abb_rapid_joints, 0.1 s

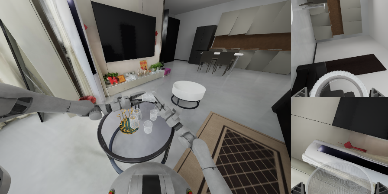R joints -61 -4 1 -104 79 -31 28, 574 -36 353, 74 56 37, 45 0 -89, 84. L joints -48 57 140 -92 -153 16 -55, 580 39 356, 42 -91 7, -17 -1 98, 72. Base. Camera 44 25 696, 84 0 -54, 0 -100 -1
T_ROB_R: MoveAbsJ [-61.5,-4.2,1.0,-104.2,79.1,-30.5,28.3], vmax, fine, tool0;
T_ROB_R: g_MoveTo 83.7;
T_ROB_L: MoveAbsJ [-47.6,57.3,140.3,-91.9,-152.8,16.2,-55.4], vmax, fine, tool0;
T_ROB_L: g_MoveTo 72.2;
Set_base [0.0,0.0,0.0];

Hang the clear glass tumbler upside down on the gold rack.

T_ROB_R: g_MoveTo 73.1;
T_ROB_L: g_MoveTo 56.8;
Set_base [-0.1,0.3,0.0];
